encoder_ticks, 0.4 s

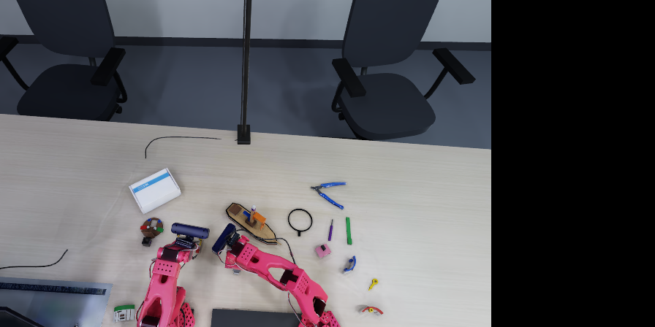R joints -62 38 -25 77 25, 128 37 18, 2 -1 -100, -10 -99 1, 3. L joints 7 -55 51 66 139, 157 174 90, 46 -4 -88, 56 -76 33, 11. Camera -105 24 878, 57 0 -82, 4 -100 3
1343,2479,1764,2925,2334,3,2131,1420,2632,2798,3632,11

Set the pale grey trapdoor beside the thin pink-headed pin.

1369,2401,1766,3006,2337,0,2131,1420,2632,2798,3632,10
